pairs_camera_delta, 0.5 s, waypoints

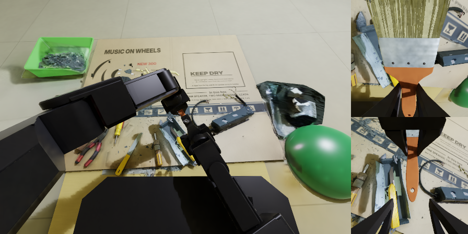R 65 58 606, -13 -27 95, 87 -50 -2, 53. L 24 -22 673, 30 48 83, 87 -49 -3, 22. Base. Camera 757, -1 -50 -86

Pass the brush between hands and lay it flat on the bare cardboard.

R: position x=-8 y=-19 z=+49 rotation rx=-0.3 ry=+0.3 rz=+0.3 grip=+1 | L: position x=+0 y=+0 z=+0 grip=-11
